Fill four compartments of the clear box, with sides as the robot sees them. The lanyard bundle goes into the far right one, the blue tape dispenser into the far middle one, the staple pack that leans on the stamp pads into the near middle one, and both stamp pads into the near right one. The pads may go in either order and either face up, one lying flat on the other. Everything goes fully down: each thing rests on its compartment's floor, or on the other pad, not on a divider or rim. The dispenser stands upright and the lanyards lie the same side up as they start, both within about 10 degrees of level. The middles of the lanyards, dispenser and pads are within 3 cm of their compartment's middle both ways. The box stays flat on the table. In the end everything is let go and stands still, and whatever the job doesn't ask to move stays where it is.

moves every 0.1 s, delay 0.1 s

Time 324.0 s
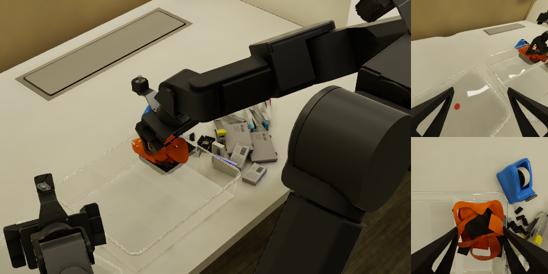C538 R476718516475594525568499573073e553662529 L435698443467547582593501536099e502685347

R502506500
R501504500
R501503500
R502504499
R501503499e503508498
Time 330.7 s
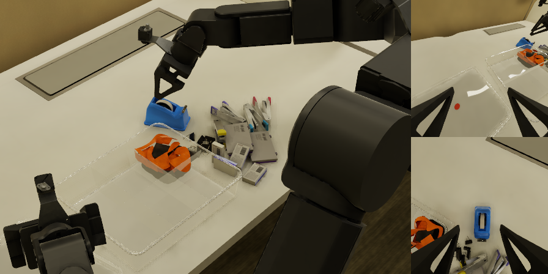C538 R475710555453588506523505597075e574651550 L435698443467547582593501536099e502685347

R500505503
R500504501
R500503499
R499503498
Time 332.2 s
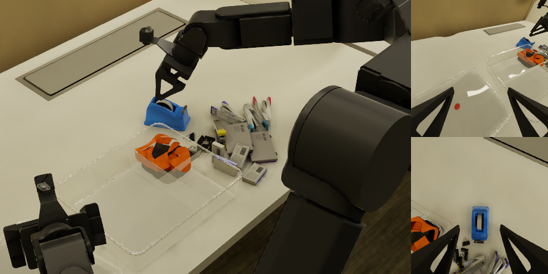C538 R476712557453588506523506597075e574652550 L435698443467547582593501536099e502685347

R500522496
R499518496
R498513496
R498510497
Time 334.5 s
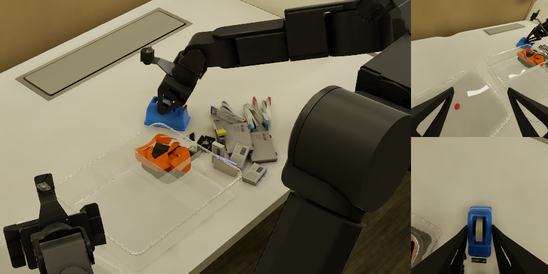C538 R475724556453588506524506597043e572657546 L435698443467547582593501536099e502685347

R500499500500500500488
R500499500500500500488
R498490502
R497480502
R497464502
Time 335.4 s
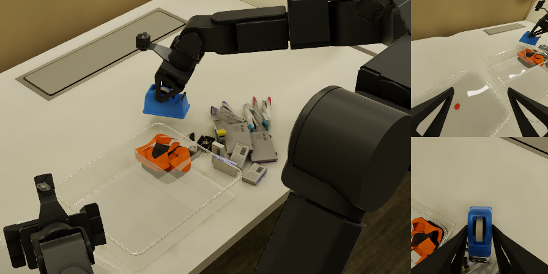C538 R475711553456590506525506597044e572653548 L435698443467547582593501536099e502685347

R489472470501503504490e495504496
R490484464500503502490e490510491
R489489468498500503490
R488492466499499502490
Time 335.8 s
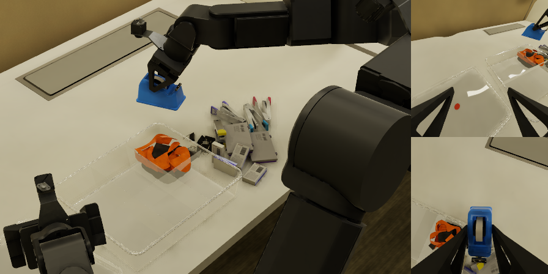C538 R472702545455589511533505594044e570652548 L435698443467547582593501536099e502685347

R491492471500504501490
R488492462500503502490
R489493468
R491496467500499501490
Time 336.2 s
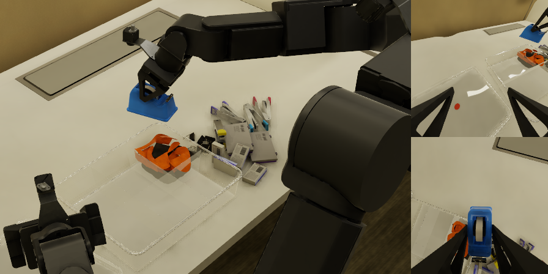C538 R468700533454588512538507592044e565654543 L435698443467547582593501536099e502685347

R493496472501504500490
R489495461501503501490
R490494467
R492495468500499501490
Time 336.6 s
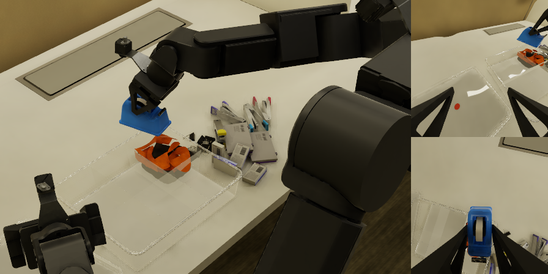C538 R465700522455588515543506590044e558656537 L435698443467547582593501536099e502685347

R493496473500504500490
R490496464500503501490e479506476
R490496469e484505481
R493501473499501500490
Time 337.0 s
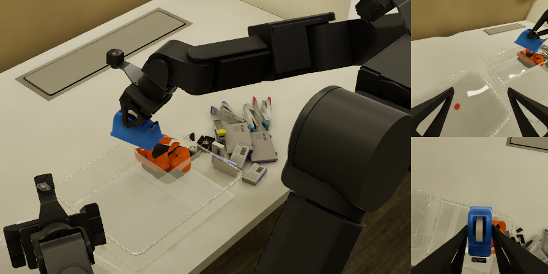C538 R462699510455588517546506589044e551657531 L435698443467547582593501536099e502685347

R495501484501505500490
R494501482501504500490
R493498478
R495499486
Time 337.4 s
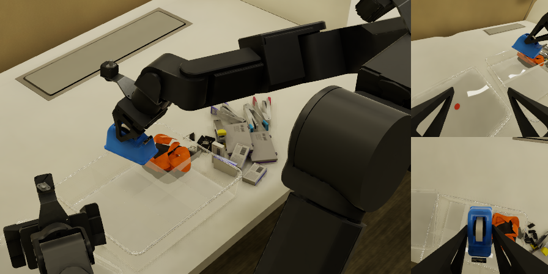C538 R460700502456588519550507586044e547659524 L435698443467547582593501536099e502685347

R498504498
R499508502
R499508501
R498506499
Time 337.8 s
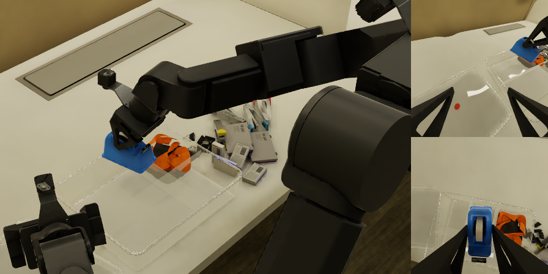C538 R460703499457588518551507586044e545660522 L435698443467547582593501536099e502685347

R497504498
R497504498
R498505499
R498502500
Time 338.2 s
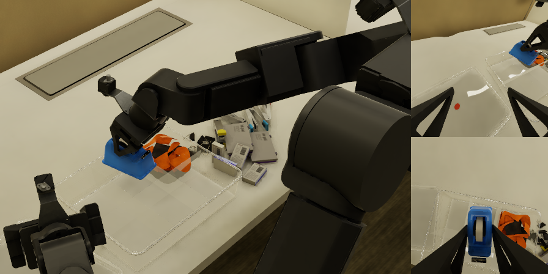C538 R460706498457588519551507586044e545662520 L435698443467547582593501536099e502685347

R498498501
R498496501
R498496500
R497496500
R497496501
R498497500
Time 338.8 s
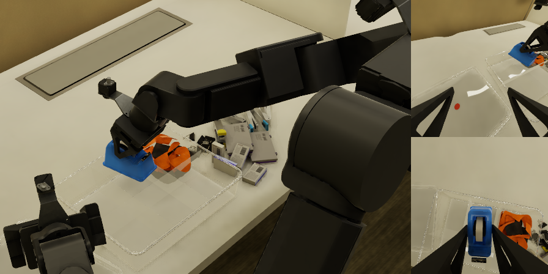C538 R460706498457588519551507586044e546663520 L435698443467547582593501536099e502685347

R499498500
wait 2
R499506500
R498512500
R500521500
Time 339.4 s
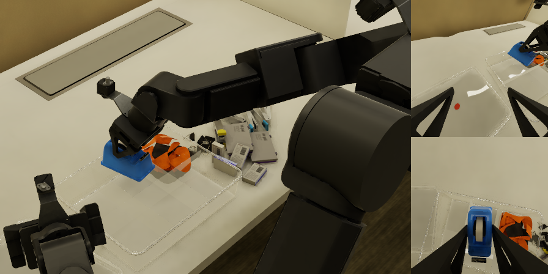C538 R459707498455587520550506586044e546663519 L435698443467547582593501536099e502685347

R502527500
R503527500
R502521502
R501516501
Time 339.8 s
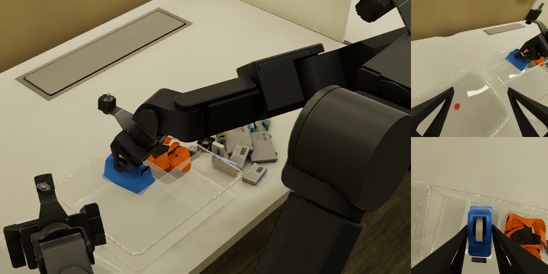C538 R459716498456587520550505587044e547667517 L435698443467547582593501536099e502685347

R501512500
R501511499
R501510499
R501509500
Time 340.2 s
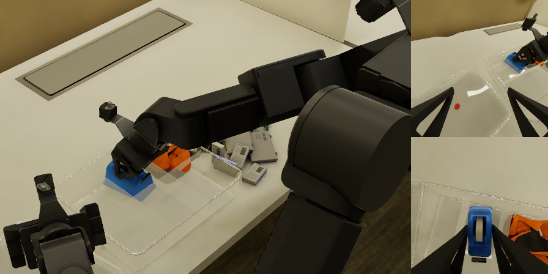C538 R459720499456587521550505587044e547670516 L435698443467547582593501536099e502685347

R501509500
R501509500
R501508499
R501505498
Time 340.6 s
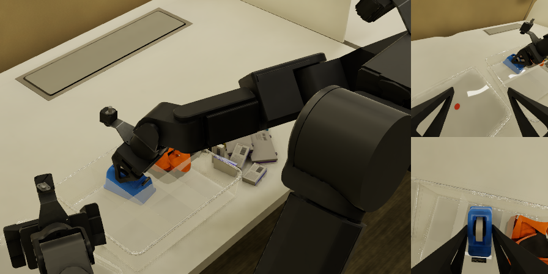C538 R459723499456587521550505586044e548671515 L435698443467547582593501536099e502685347

R501503498
R501502499
R501502499e499497501
R501502499
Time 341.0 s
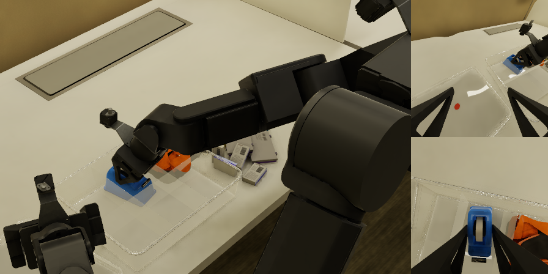C538 R459724498456587520550506586044e548671514 L435698443467547582593501536099e502685347

R502501501
R502501501
R501501501
R501502501
R502501501
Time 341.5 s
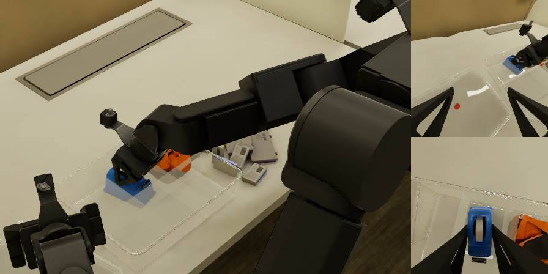C538 R459724498455587519550507586043e547671514 L435698443467547582593501536099e502685347

R501501501
R501501502
R501502502
hold
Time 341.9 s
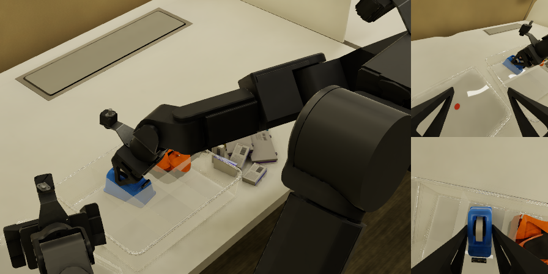C538 R459724498456588519550507586043e547671514 L435698443467547582593501536099e502685347

hold
R501500500500501500514
R500500500500501500510
R500500500500500500506
hold
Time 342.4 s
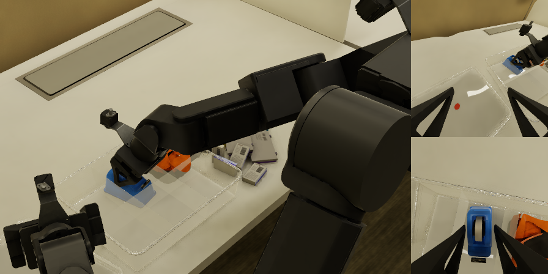C538 R459724498456588520551507586053e547671514 L435698443467547582593501536099e502685347

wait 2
R497490500
R494480501
R495463503
R497450502
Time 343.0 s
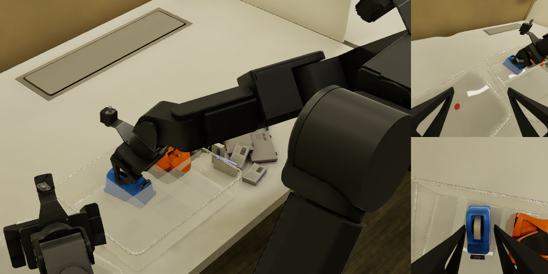C538 R459721499459589519552506585052e547669516 L435698443467547582593501536099e502685347

R504460502502491501500
R513477510504485499500
R522493518505484496500
R524497516505483496500
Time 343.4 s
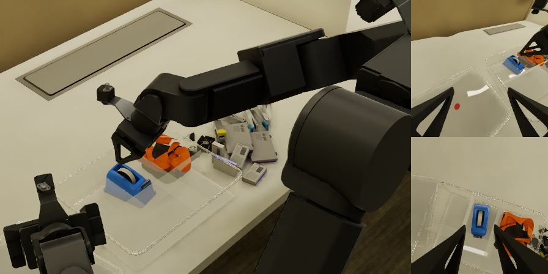C538 R462709498458589515539504592052e548661524 L435698443467547582593501536099e502685347

R522494513505482497495
R523494511504482496495
R523496513505483496500
R524497514505483496500
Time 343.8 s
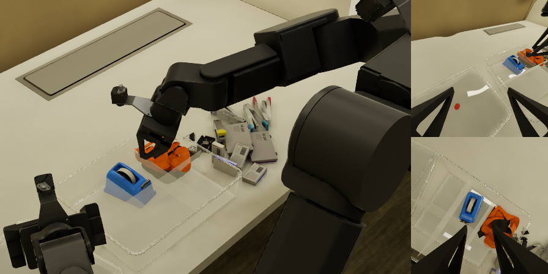C538 R471709502461592509513496599047e555657535 L435698443467547582593501536099e502685347

R524497513504482496500
R524496514504483496500
R524496515505484496500
R523496514505483496500
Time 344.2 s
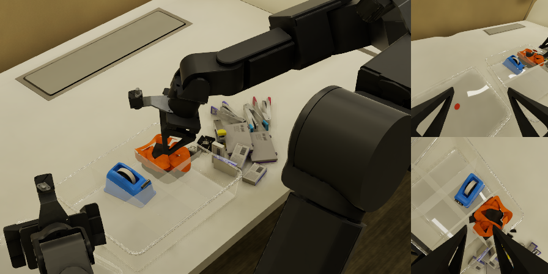C538 R481709505466594504486491599047e563652543 L435698443467547582593501536099e502685347

R524497513504483495500
R524497515504483496500
R524497515505483496500
R524497515505484495500
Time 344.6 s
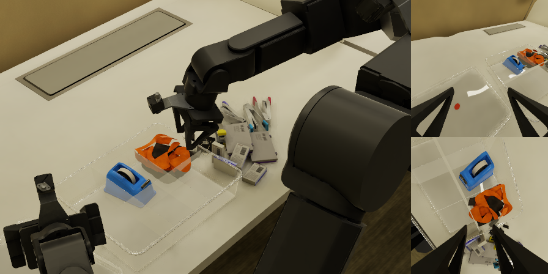C538 R490709509472596500459488590047e569646549 L435698443467547582593501536099e502685347

R523496513504483496500
R523497514504483496500
R524498516504484496500
R523497515504484496500
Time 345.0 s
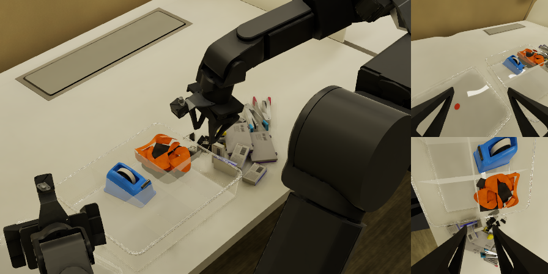C538 R500709512480598499435487575047e573639553 L435698443467547582593501536099e502685347

R523497514505483496500
R522497514505483496500
R522498514505484496500
R521498514505484496500
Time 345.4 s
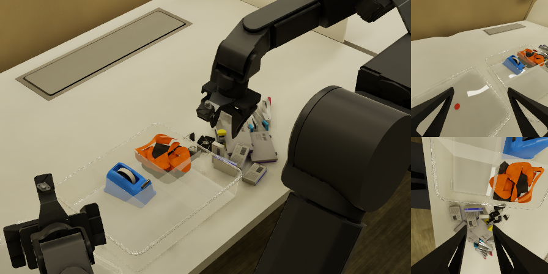C538 R510709516487599499417490554047e577634555 L435698443467547582593501536099e502685347

R513498510503491498500
R509501509503493499500
R511505507503489498500
R508503507502493498500
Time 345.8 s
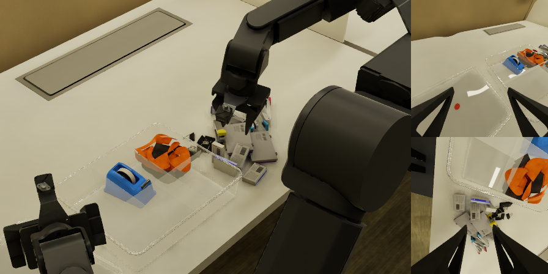C538 R515710518491600501408492538047e578631556 L435698443467547582593501536099e502685347

R503504508
R501506508
R502508507
R503509507
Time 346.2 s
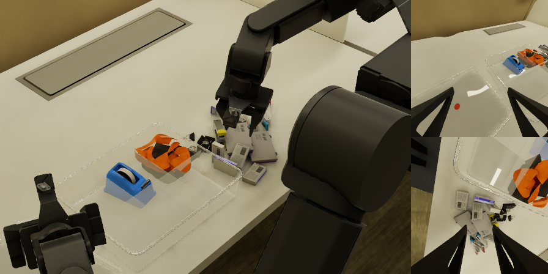C538 R516711518492600502406492533047e578631556 L435698443467547582593501536099e502685347

R504511506
R505512505
R505511505
R504508505
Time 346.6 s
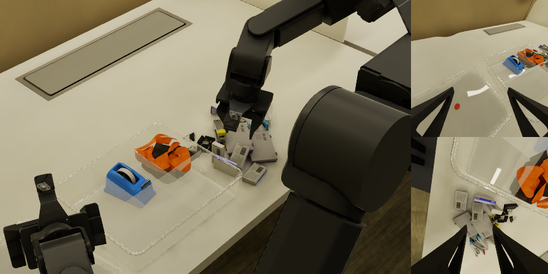C538 R517714519492600502406491533047e578632556 L435698443467547582593501536099e502685347

R504506505
R503504506
R503504506
R503503506
R503504505
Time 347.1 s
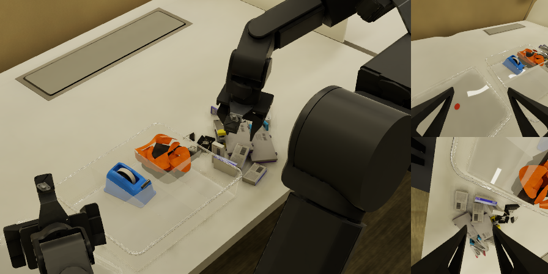C538 R517715519492600502406491533047e578633556 L435698443467547582593501536099e502685347

R503503504
R501502501
hold
hold
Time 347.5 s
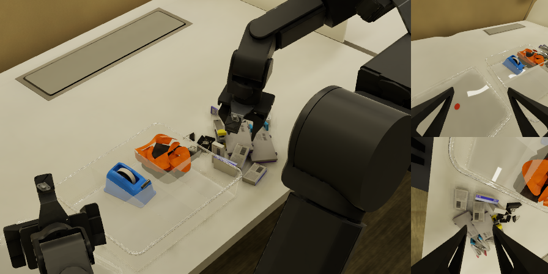C538 R518716520492600503406492534047e579634556 L435698443467547582593501536099e502685347

hold
R500509503500503500500
R501518505500506500500
R503516503500504499500
R503514501
R499511502500501501500
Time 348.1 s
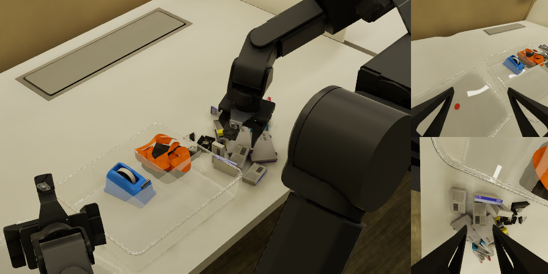C538 R518721521493600503408492538047e579637556 L435698443467547582593501536099e502685347

R500513500
R502512498
R500509498
R499507498
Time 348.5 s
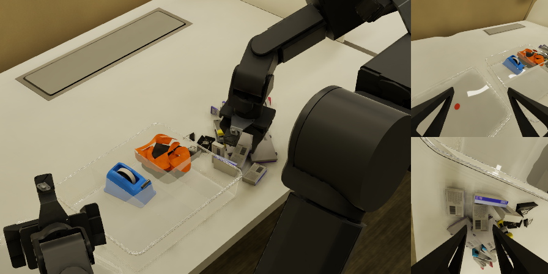C538 R519726522492600503409491540047e579640555 L435698443467547582593501536099e502685347

R498506498
R498506497
R496507497
R496505496
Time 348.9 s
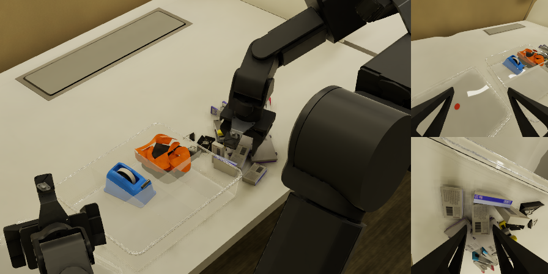C538 R519728523492600504409491540047e579641555 L435698443467547582593501536099e502685347

R496502495
R495500493
R495499493
R495499492
R495499492
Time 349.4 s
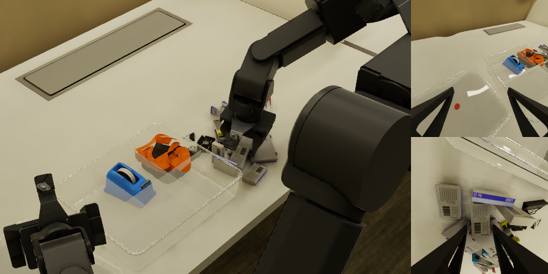C538 R519730524492600504409491541047e579642555 L435698443467547582593501536099e502685347

R496499493
R498499497
hold
hold
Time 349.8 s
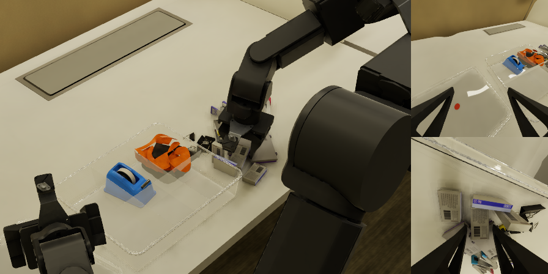C538 R518730522492600503409491540047e578642555 L435698443467547582593501536099e502685347

R500500499500500500470
R500500499500500500470
R500500499500500500485
R500500499500500500489
